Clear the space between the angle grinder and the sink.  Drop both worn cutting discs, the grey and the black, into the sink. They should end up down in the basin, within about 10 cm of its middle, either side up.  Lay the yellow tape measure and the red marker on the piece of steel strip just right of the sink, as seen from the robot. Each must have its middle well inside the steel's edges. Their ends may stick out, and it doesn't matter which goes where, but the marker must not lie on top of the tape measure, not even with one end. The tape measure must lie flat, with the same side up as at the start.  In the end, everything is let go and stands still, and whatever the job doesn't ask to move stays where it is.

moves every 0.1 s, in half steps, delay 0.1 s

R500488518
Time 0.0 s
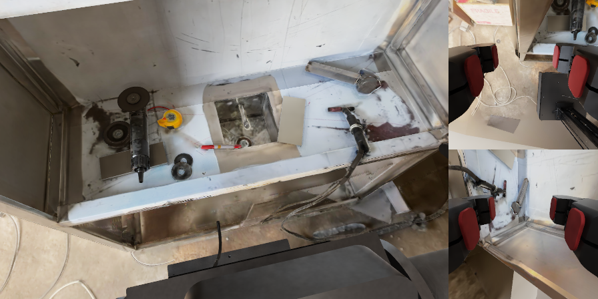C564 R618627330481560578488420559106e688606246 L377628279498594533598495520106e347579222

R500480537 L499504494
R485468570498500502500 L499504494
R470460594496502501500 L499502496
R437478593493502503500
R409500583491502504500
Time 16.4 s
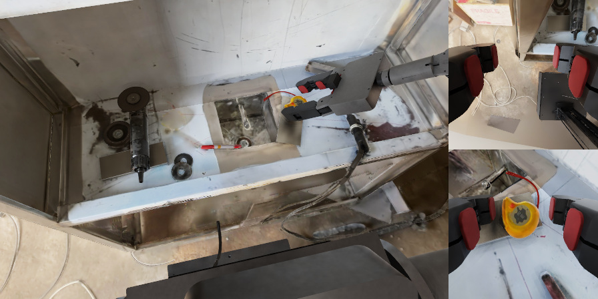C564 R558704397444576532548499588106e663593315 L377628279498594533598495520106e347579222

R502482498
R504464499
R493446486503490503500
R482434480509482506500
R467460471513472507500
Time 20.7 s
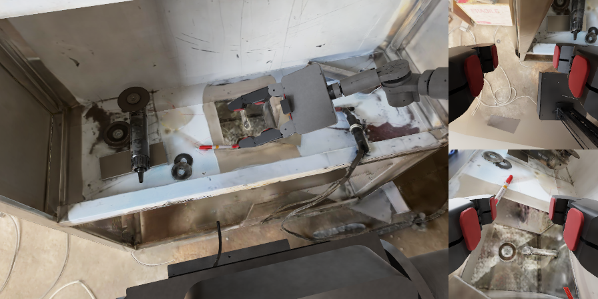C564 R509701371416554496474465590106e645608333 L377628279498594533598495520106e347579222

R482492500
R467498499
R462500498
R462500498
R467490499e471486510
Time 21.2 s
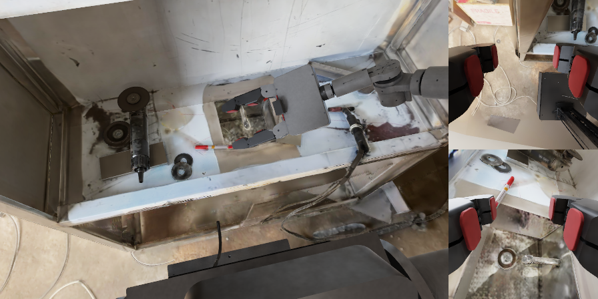C564 R504701370416554495473466590106e642608334 L377628279498594533598495520106e347579222

R474482498e474478507
R477464491494504501500
R479452483485510501500
R458474466475520501500
R437502458467526499500
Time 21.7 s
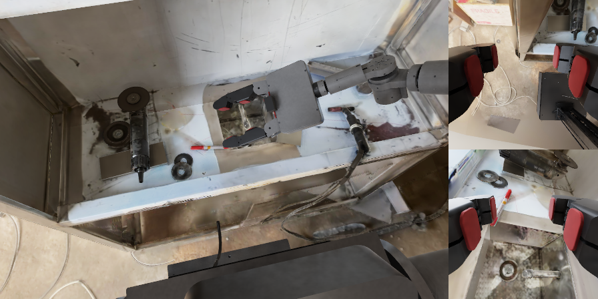C564 R495694367415553497479472594106e637603335 L377628279498594533598495520106e347579222

R434512455465526499500
R435512458467524499500
R453508470478518499500
R470506479484512499500
R486504489492506500500
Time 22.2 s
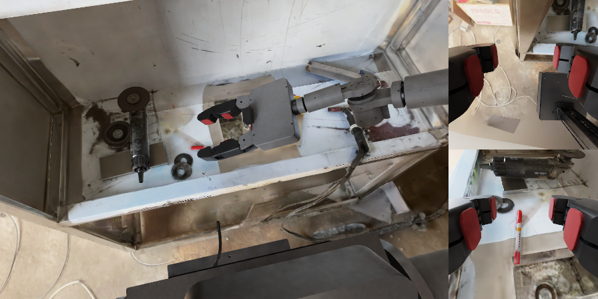C564 R481696357415553499498498600106e632604337 L377628279498594533598495520106e347579222

R496502499
hold
hold
hold
R504510499
R511522496
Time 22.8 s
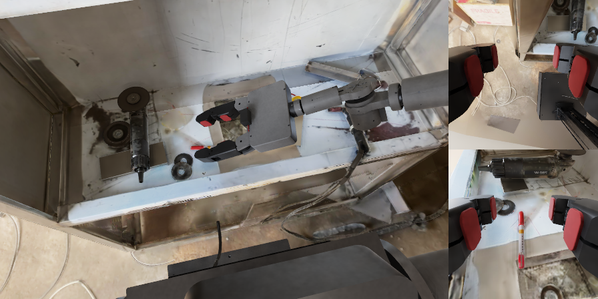C564 R480696357415553500500500600106e632605337 L377628279498594533598495520106e347579222

R515528497
R517530497
R509524498500500498481
R502518498500500498481
R500514500500500500484
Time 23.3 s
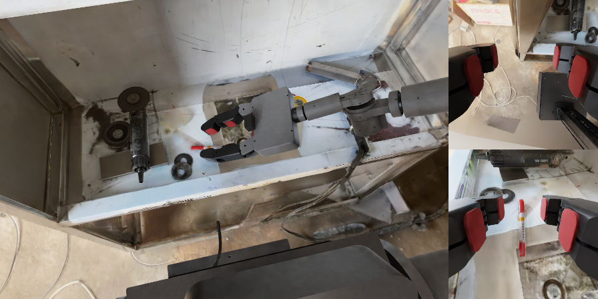C564 R483703356416554500500500600077e634610337 L377628279498594533598495520106e347579222

R500512500500500500479
R502512500500500500474
R502514500500500500492
R500514500500500500492
R500514500500500500480
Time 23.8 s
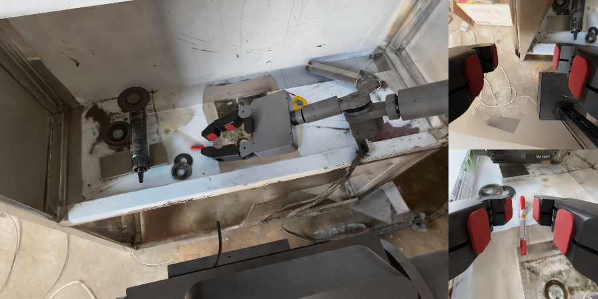C564 R483705356415553500500500600046e634613337 L377628279498594533598495520106e347579222

R500512500500500500508
R500510500500500500488
R500510500502500500492
R500512500502500500505
R502510500500500500496e491496502
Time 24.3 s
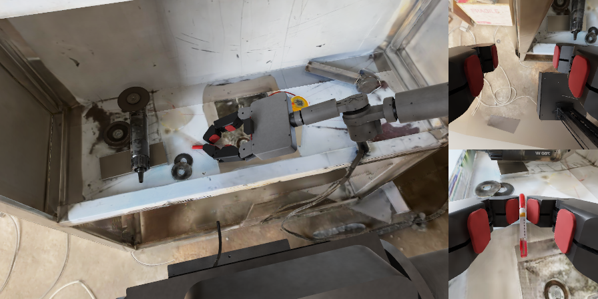C564 R482708356415553500500500600008e634616338 L377628279498594533598495520106e347579222

R502506500e491490502
R500504500
R500508500
R500510500
R500508500
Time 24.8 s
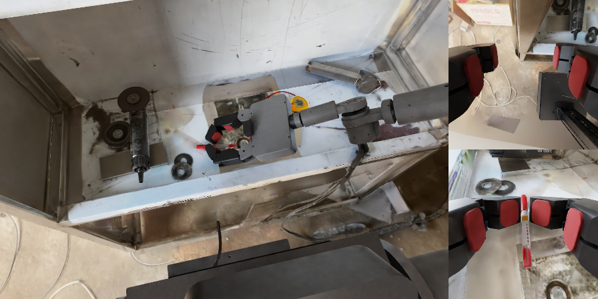C564 R482710356415553500500500600002e634615338 L377628279498594533598495520106e347579222

R500488500
R502470500
R502450500
R500432502
R500440502
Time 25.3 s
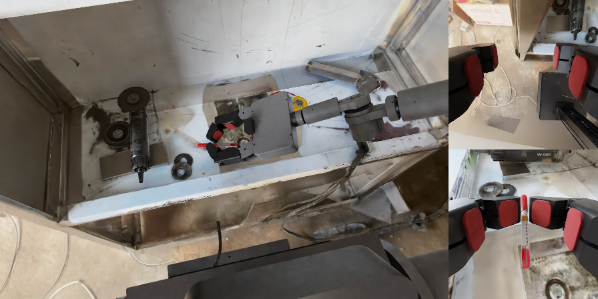C564 R483706355416554500500500600002e634612337 L377628279498594533598495520106e347579222

R502460502
R500480500
R500494500
hold
hold
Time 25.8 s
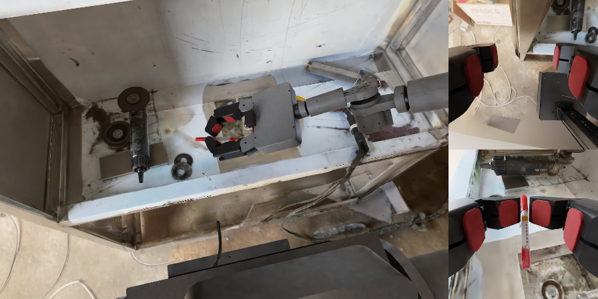C564 R483697356415553500500500600002e634603336 L377628279498594533598495520106e347579222

hold
R519500506500498498499
R537500510
R568496517500496498499
R595498522501494496499
R613496526501492496499
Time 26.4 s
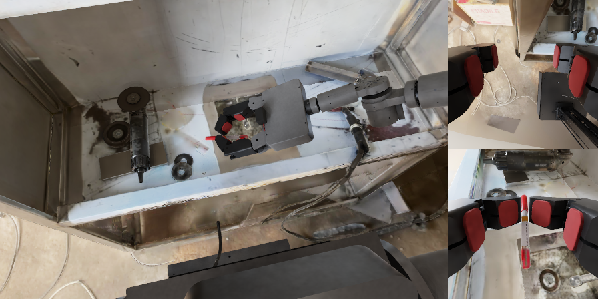C564 R493697358416554498498501600002e637599333 L377628279498594533598495520106e347579222

R619498526501492496499
R621498528501494496499
R621498526501494496499
R621498526499492496499
R621498526499492496499
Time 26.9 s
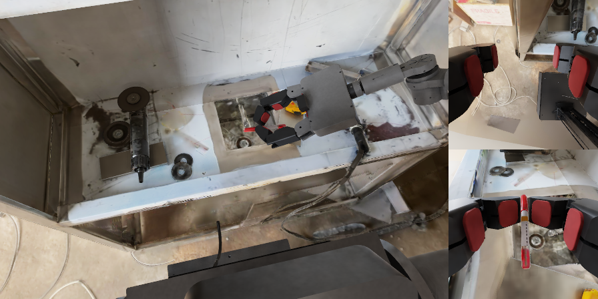C564 R521696364418557494493500600002e647593327 L377628279498594533598495520106e347579222

R602516520501494496499e524520495
R583534516
R547540508500498498499
R519540498
R506522501
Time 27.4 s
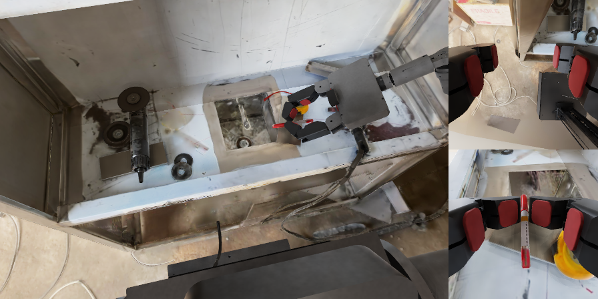C564 R545701371420560491489499599002e651597326 L377628279498594533598495520106e347579222

R502506498
hold
hold
hold
R500498500500500500532
R500496500500500500532
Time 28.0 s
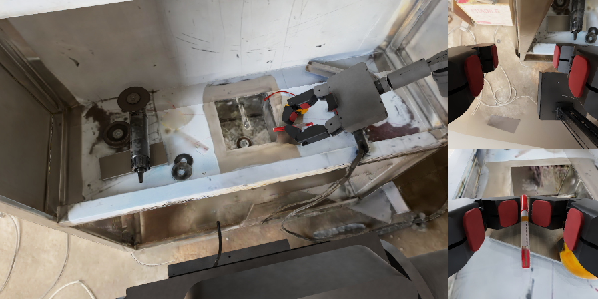C564 R545704370421560490488500599002e651599327 L377628279498594533598495520106e347579222

R500486500500500500531
R500478500
R500462500
R500450500500500500520
R473448494
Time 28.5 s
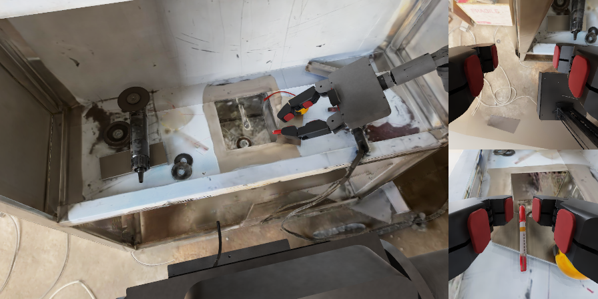C564 R545698370420560490488500599039e651596325 L377628279498594533598495520106e347579222

R445450488500498500500
R413468475500494502540
R392484469501492504540
R385498465503490505540
R385510463501488504537
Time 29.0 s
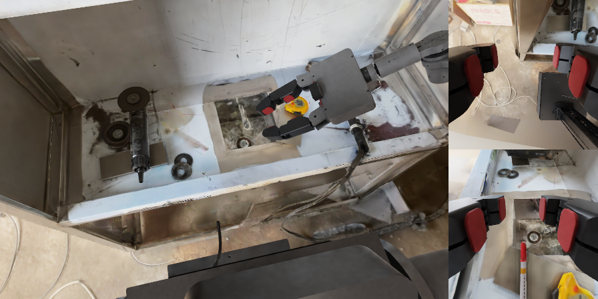C564 R525688365419558488484499599079e645591327 L377628279498594533598495520106e347579222

R384512461501488506522
R384512461501488506506
R385512463501488504500
R382512460501488504500
R382512460501488506500e423542526
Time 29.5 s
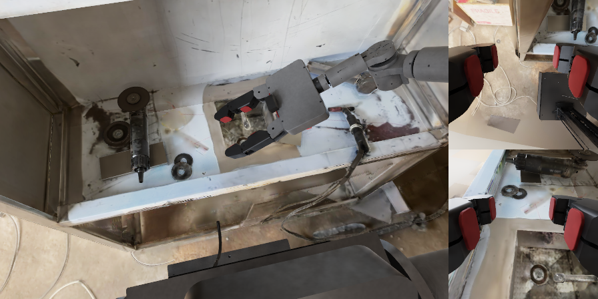C564 R495691356419554479474497596106e627597336 L377628279498594533598495520106e347579222

R384512459501488506500e419546524
R386518461501488504500
R385524463501490504500
R393530465502494502500
R402532469
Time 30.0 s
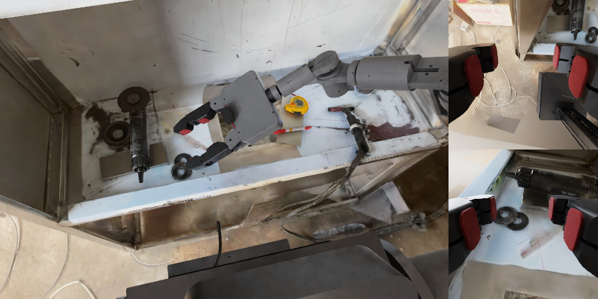C564 R466696347419551473465494593106e606607340 L377628279498594533598495520106e347579222

R430526481
R455518488
R479508493
R495502497
hold
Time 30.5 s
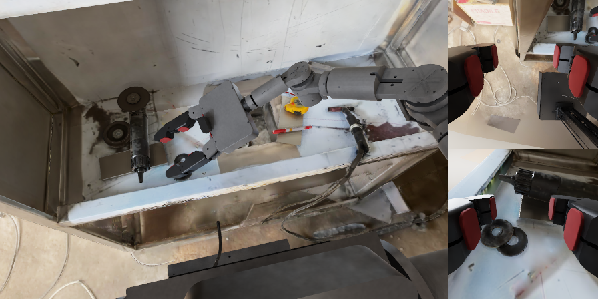C564 R453701344419551473464493593106e594613340 L377628279498594533598495520106e347579222

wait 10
R500510502500506502500
R501520506500512502500
R502522509500510500500
R503524505
R502512502
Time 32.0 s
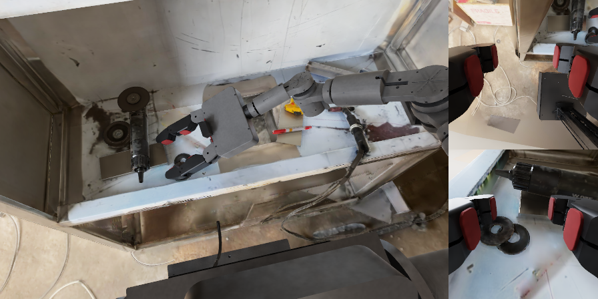C564 R453704344417551477470494595106e598615340 L377628279498594533598495520106e347579222

hold
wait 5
R498504498
R500508500
R500504500
hold
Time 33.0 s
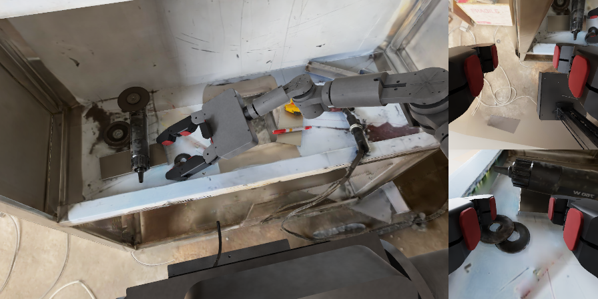C564 R453705344417550477470494595106e598616340 L377628279498594533598495520106e347579222

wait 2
R505506505
R510510510
R514508513500502500500
R519504518500504500500
R522502521
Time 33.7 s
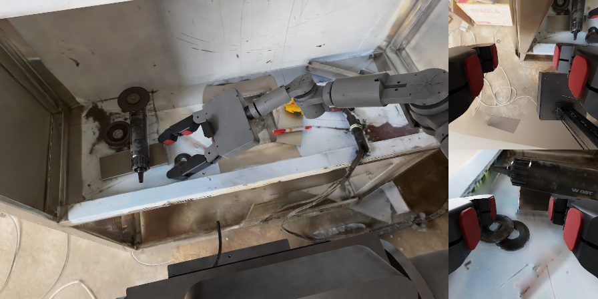C564 R454706345416550477471495596106e599617341 L377628279498594533598495520106e347579222

R522504521502504500500
R520502521
R520502521504502499500
R520502521502504498500
R522504521
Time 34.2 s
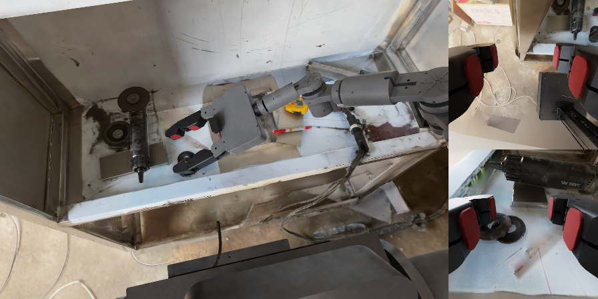C564 R459705350415550480474496597106e604616341 L377628279498594533598495520106e347579222

R522504521502502500500
R521502519504502501500
R522504519504504501500
R522504521
R522504523502502498500
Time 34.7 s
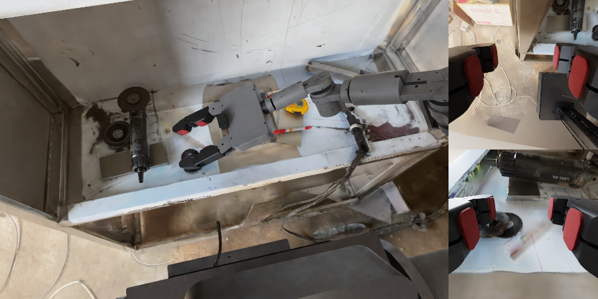C564 R464705354415549483478496597106e609616341 L377628279498594533598495520106e347579222

R522504521502502498500
R522504521504504501500
R522504521
R522504521502502498500
R520504521502502498500
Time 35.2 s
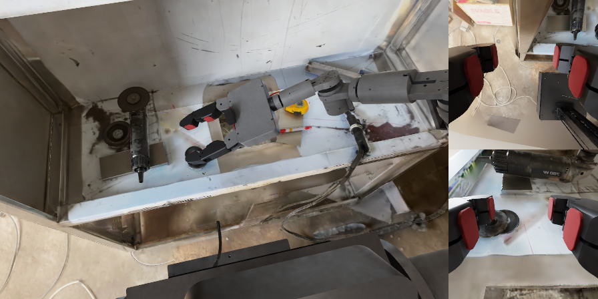C564 R469705359414549485481496598106e613616341 L377628279498594533598495520106e347579222

R521504519504502499500
R522504521504504501500
R522504521
R522504521502502498500
R522502521502502498500
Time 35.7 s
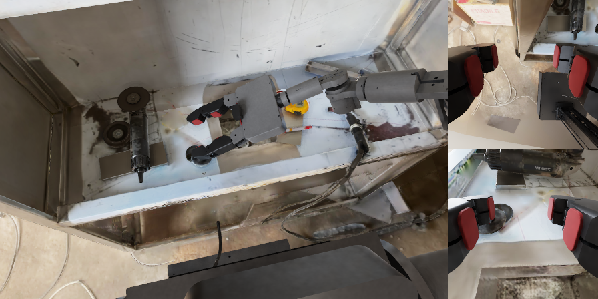C564 R474705364414549488484496599106e617615341 L377628279498594533598495520106e347579222

R522504521504502499500
R522506521504504499500
R522504521
R524504522502502500500
R522504521502502500500
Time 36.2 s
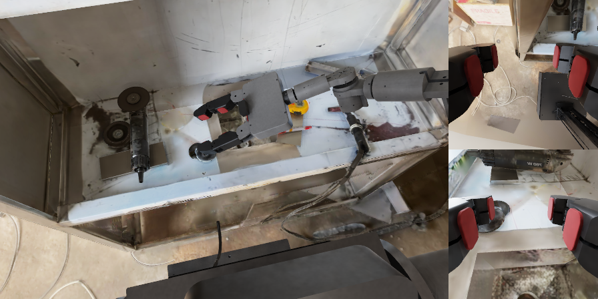C564 R478705368413549491487496599106e620615341 L377628279498594533598495520106e347579222

R522504519504504499500
R522504519
R522502521504502499500
R522502521502502500500
R522504521502502500500
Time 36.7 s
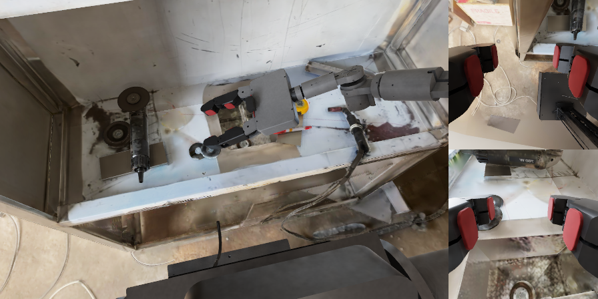C564 R484705373413549494491496599106e624614340 L377628279498594533598495520106e347579222

R522504521502504498500
R521504519
R522502521502504498500
R522502519
R522504521502502500500
